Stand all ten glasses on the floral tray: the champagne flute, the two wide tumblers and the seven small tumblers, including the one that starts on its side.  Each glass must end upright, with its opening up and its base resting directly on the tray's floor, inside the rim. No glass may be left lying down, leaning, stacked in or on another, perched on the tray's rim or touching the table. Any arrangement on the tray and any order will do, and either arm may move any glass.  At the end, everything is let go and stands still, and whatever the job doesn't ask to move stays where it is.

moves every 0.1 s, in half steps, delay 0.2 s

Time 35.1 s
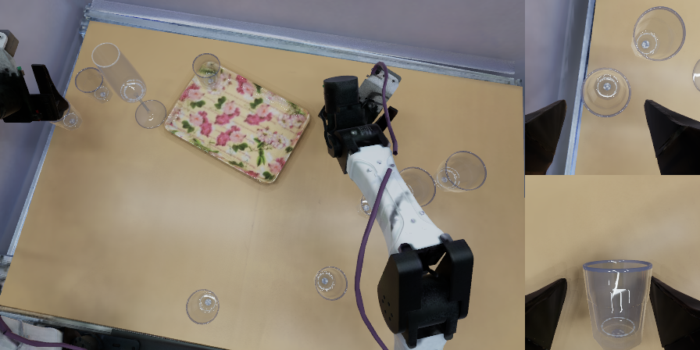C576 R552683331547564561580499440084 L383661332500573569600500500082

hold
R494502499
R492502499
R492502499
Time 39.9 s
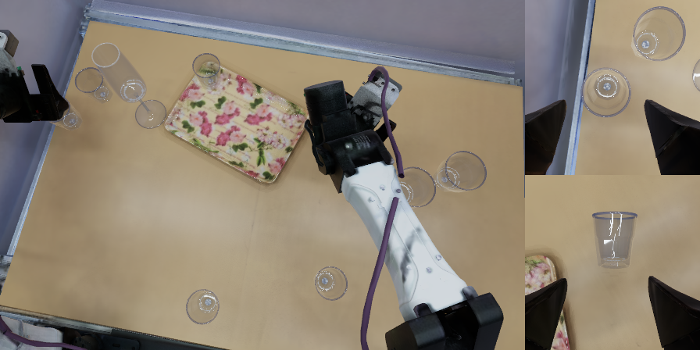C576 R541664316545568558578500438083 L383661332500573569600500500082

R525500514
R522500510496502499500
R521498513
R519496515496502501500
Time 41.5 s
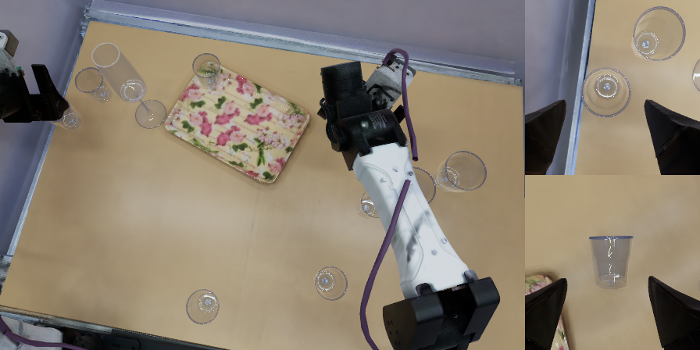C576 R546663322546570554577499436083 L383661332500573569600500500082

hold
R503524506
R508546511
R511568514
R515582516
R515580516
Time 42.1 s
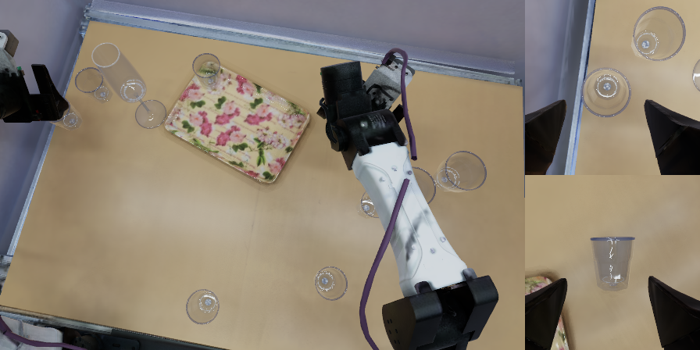C576 R547665322546570555577500436083 L383661332500573569600500500082

R511562518
R505536515
R502526512
R501526508
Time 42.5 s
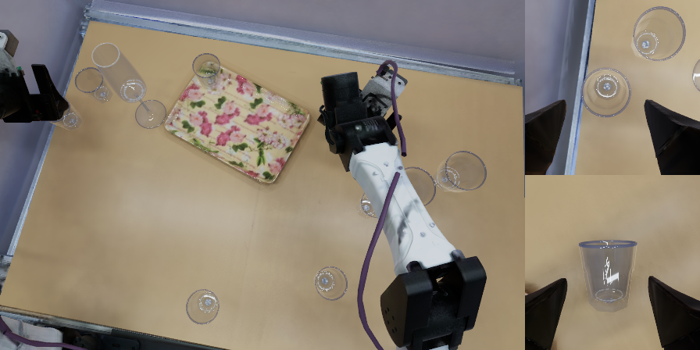C576 R549676323546571553577498436083 L383661332500573569600500500082

R503530506
R505534503
R505534503
R504534501
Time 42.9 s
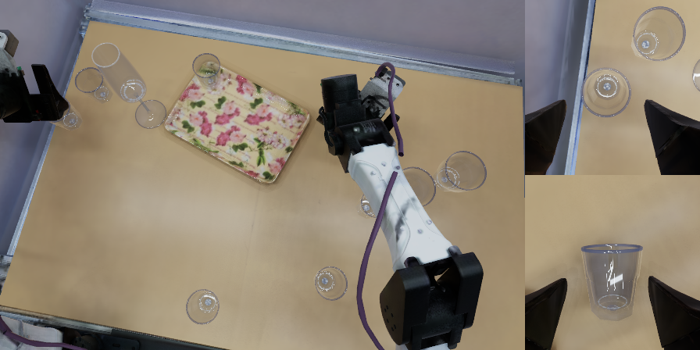C576 R549678325546570554577499436083 L383661332500573569600500500082

R504534501
R504528501
R504522499
R506518499
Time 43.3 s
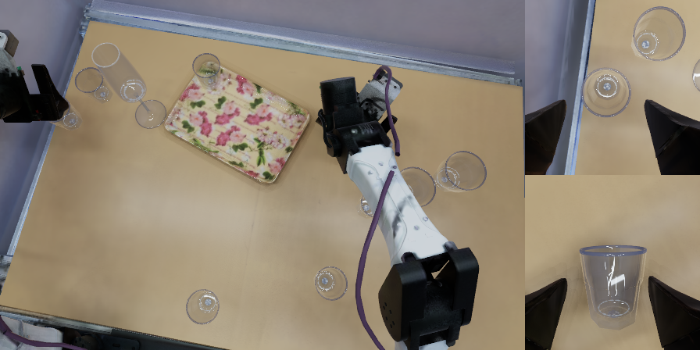C576 R549681325546570554577499436083 L383661332500573569600500500082

R506514499
R506514497
R504514497
R504512497
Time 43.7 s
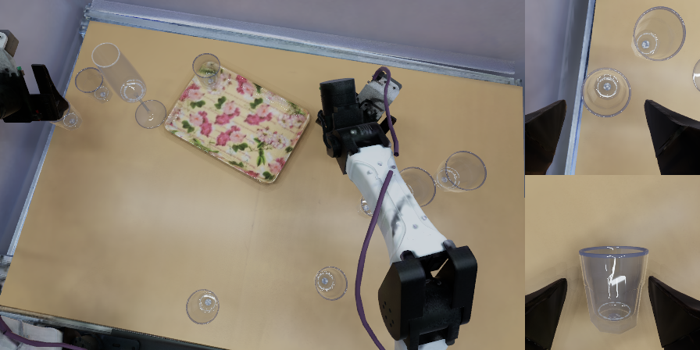C576 R549682325546570555577500436083 L383661332500573569600500500082

hold
hold
hold
hold
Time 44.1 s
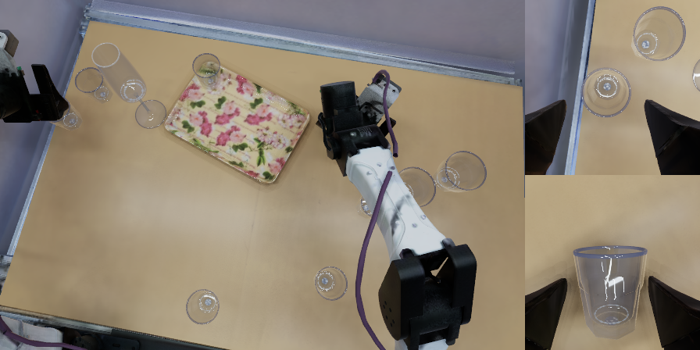C576 R549684325546570554577499436083 L383661332500573569600500500082

hold
hold
R500498498500498500460
R500498498500498500460
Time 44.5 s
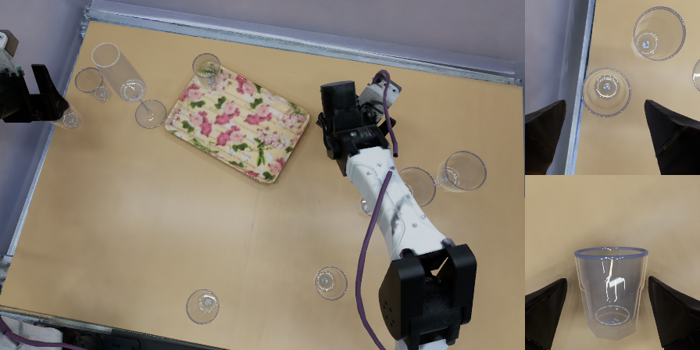C576 R549684325546570555577500436083 L383661332500573569600500500082

R500498498500498500467
R500496500500500500485
R500494498500500500485
R500496498500500500485
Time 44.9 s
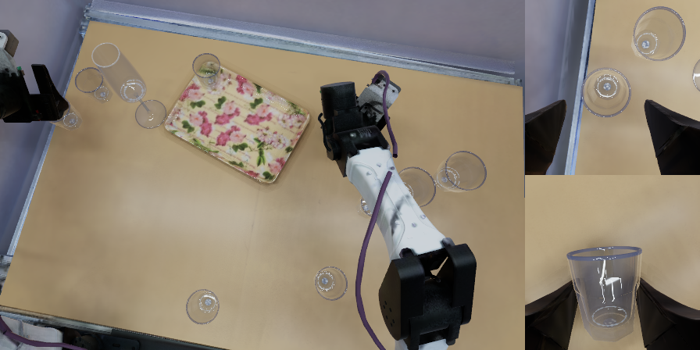C576 R549684325546570555577499437056 L383661332500573569600500500082

R500468498
R500442498
R497402496
R497362494
R480360477
R463378454506500501490
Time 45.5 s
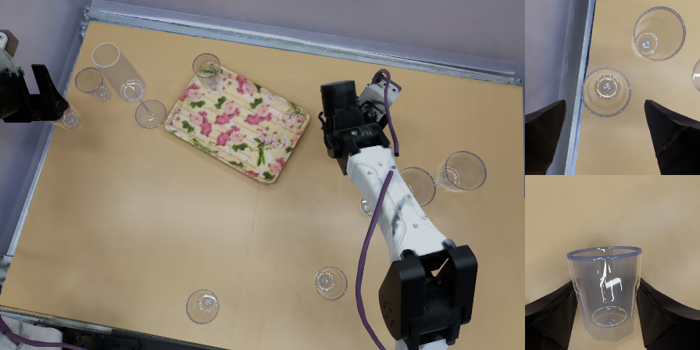C576 R549682324546572553577497437056 L383661332500573569600500500082

R450402428
R438432418
R432456415
R438466418506506497490
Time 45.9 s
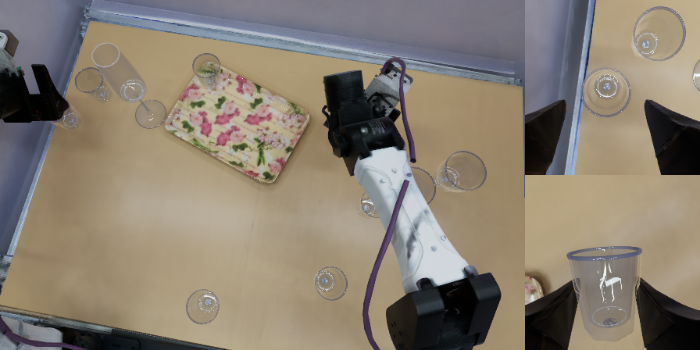C576 R546668319544572554578498438056 L383661332500573569600500500082

R463466444508508497490
R468462449511510496490
R468460445511510496490
R461462430511510496490
